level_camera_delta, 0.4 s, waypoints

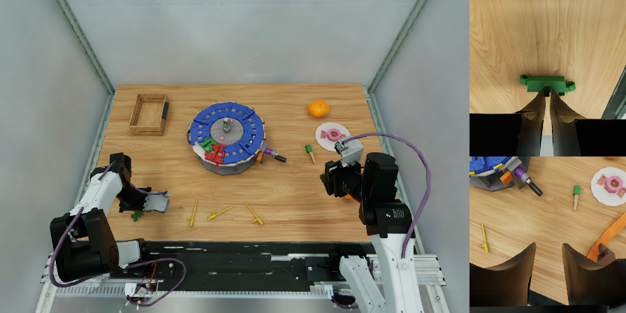R 254 723 356, -32 54 78, 92 -1 38, 36. L -348 911 329, 16 99 -1, -10 1 -99, 6. Camera 941, -2 86 50, 100 2 0

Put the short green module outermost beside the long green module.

R500500500500500500501 L501460502500499500494
